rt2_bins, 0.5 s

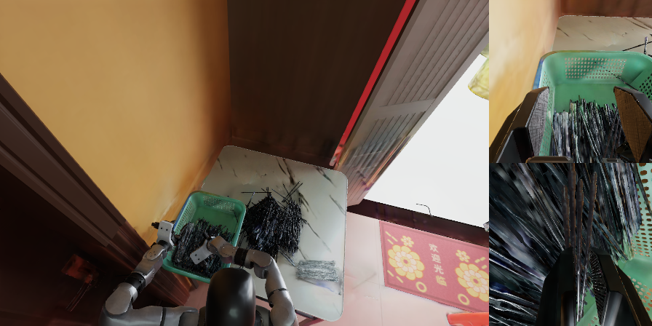R 306 159 91, 31 49 -81, 60 56 57, 11. L 331 234 248, 90 -25 -35, -26 -96 1, 49. Camera -56 -18 1102, 64 0 -77, 2 -100 1

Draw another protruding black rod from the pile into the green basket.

0 128 128 128 128 128 128 224 128 128 128 128 128 128 100
